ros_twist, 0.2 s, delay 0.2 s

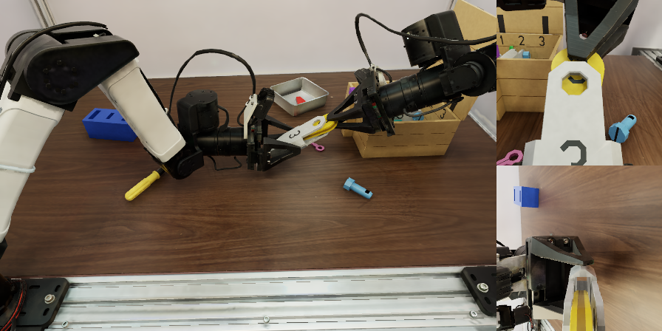R 275 -146 129, 26 82 -52, 1 -54 -84, 12. L 279 -68 79, 0 -100 -4, -100 0 1, 55. Camera -215 10 454, 75 1 -66, -1 -100 -3

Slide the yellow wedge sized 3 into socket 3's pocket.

right_twist: {linear: {x: -0.001, y: -0.001, z: -0.002}, angular: {x: -0.01, y: 0.01, z: 0.00}}
right_gripper: {position: 0.027}
left_twist: {linear: {x: 0.003, y: -0.002, z: 0.003}, angular: {x: 0.00, y: 0.00, z: 0.00}}
left_gripper: {position: 0.014}
